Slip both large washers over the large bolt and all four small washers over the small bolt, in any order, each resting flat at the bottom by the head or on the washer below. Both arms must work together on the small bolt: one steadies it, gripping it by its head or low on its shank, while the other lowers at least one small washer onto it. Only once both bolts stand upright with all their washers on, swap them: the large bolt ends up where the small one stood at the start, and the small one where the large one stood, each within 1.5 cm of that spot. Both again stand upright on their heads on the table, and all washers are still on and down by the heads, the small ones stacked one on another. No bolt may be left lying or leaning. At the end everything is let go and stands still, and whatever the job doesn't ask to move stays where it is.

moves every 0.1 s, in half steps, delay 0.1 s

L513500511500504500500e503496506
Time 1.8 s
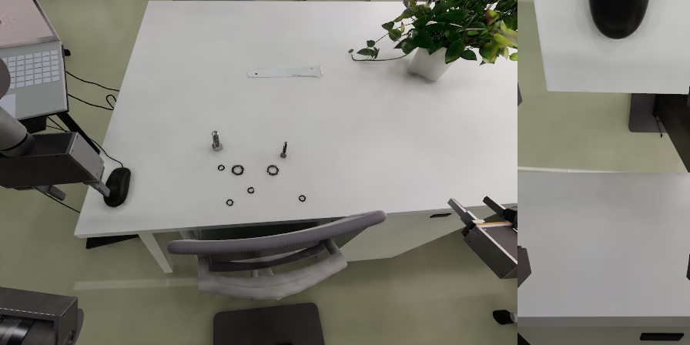C558 R624616305491535593600502509080e648593155 L415616306501600500599499511080e413593248

R506500501 L546496544504516498500e508486523
R506500501 L592496574508532497500e517474540
L635494594510542497500e527460557
L666494596510550497500e536448567
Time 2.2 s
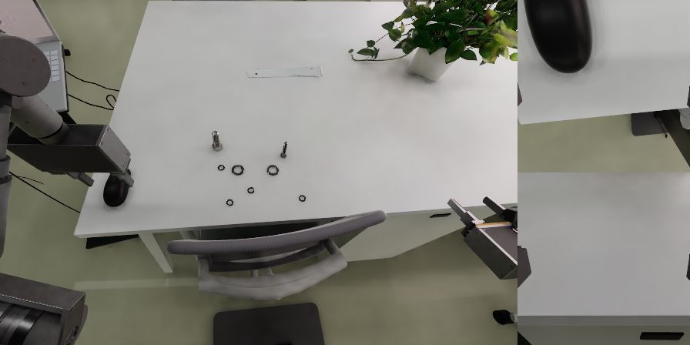C558 R624616305491535593600501509080e648593155 L429617316504600504600496494080e416589253

L683492588510554497500e542438572
L683496570508552501500e544430572
L670500553508546503500e545428566
L643502540510538505500e543432556
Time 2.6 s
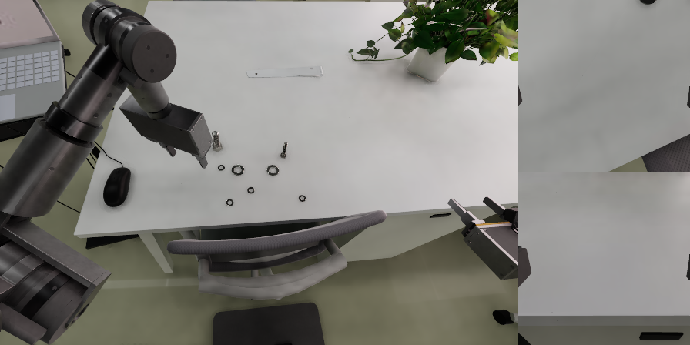C558 R624616305491535593600501509080e648593155 L469618332510599507589494456080e424578266

L610504529509530507500e538438543
L577504521505522506500e529450533
L539500515504512504500e518468520
L509494511e505486508
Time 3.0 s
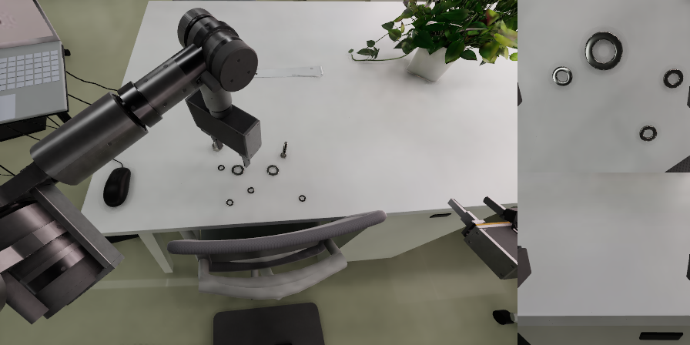C558 R624616305491535593600501509080e648593155 L492620336510599509578498438080e431567274

L497494508
L496496506
L496496506
L496496506
L496496506
L498498504
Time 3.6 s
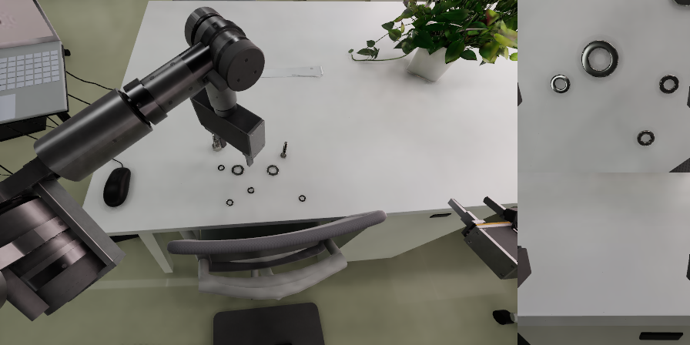C558 R624616305491535593600501509080e648593155 L493620337509599509577499437080e432566275

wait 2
L500510504500504500500e502500500
L501536506498512502500e510502499
L503562508494520503500e518504498
L503574506494524501500e522506496
